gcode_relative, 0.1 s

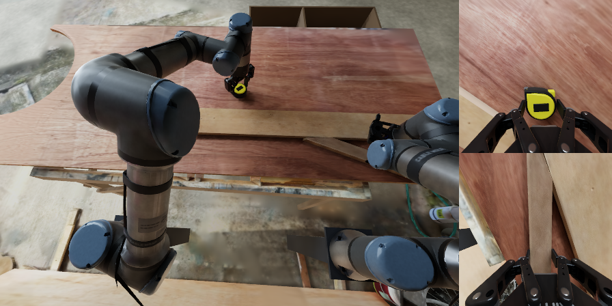R 354 -505 24, 0 0 -100, 94 -35 0, 51. L 658 23 29, 0 -1 -100, 63 -78 0, 73. Camera 50 14 765, 37 5 -93, 5 -100 -3

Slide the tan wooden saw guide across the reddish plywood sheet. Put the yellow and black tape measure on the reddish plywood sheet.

T1 G91 G1 X0.2 Y0.0 Z9.2 A0.0 B-0.2 C0.0 S87.3
T2 G91 G1 X0.1 Y0.0 Z9.0 A0.0 B0.0 C0.0 S87.3
